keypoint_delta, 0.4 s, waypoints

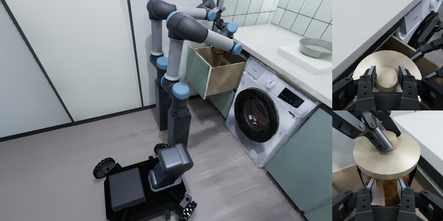R 488 576 1463, 11 59 80, 99 0 -14, 36. L 499 530 1538, 56 75 -35, -53 0 -85, 35. Camera 1438, 0 70 71, 100 0 0

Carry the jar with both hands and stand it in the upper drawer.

R522642508506498501497498502 L521639506520499527482500467
